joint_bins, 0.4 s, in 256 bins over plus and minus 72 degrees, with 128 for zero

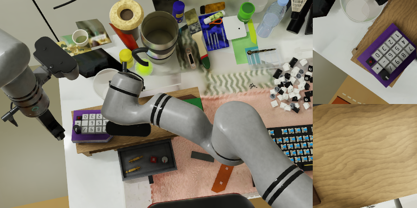R joints 100 126 -126 -24 -127 -65 71, 440 76 93, 38 2 -92, 14 99 8, 17. L joints -62 -69 118 76 89 108 -172, 309 244 222, -18 2 -98, -77 -63 13, 28. Camera 126 36 989, 27 -4 -96, -14 -99 0

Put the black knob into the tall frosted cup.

126 122 127 113 127 119 135 71 127 126 129 126 129 127 128 110
